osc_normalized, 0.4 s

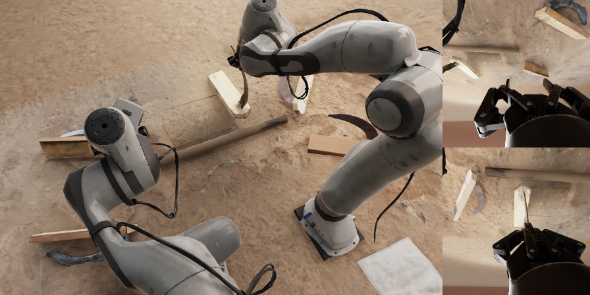R 550 -167 324, 31 -2 -95, -1 100 -2, 5. L 349 314 400, 48 1 -88, -2 100 1, 88. Camera -182 255 1132, 47 -22 -86, -42 -91 0

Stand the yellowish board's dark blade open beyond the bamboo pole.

[-0.272, 0.009, -0.243, -0.005, 0.004, -0.003, 1.00, 0.000, 0.000, 0.000, 0.000, 0.000, 0.000, -1.00]
